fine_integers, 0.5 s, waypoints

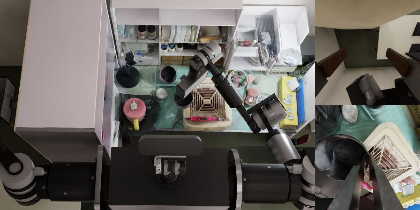R 458 -102 137, 0 1 -100, 71 -71 0, 6. L 259 544 419, -2 0 -100, -100 2 2, 74. Camera -198 29 1830, 33 0 -94, 1 -100 0
45794,-10225,13694,-28969,-11992,-99,581,25895,54381,41940,21868,-22352,-193,7400

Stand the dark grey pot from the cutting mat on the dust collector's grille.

46260,-19841,12570,-28982,-11973,-93,0,25895,54381,41940,21868,-22352,-193,7400
